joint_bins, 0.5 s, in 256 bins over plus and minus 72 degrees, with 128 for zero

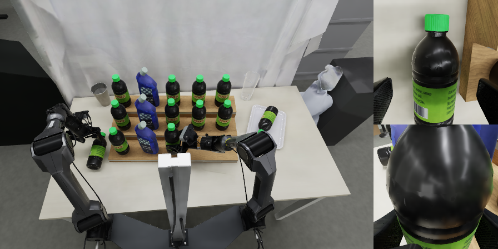R joints 25 109 -43 -54 -49 28, 320 11 135, 34 86 -37, 91 -40 -8, 65. L joints 22 119 -85 -14 67 32, 373 396 98, 0 -20 -98, -8 -98 20, 87. Camera -159 -22 976, 56 -4 -83, -6 -100 0

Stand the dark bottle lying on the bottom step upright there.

125 138 123 124 121 119 99 128 128 128 128 128 128 226
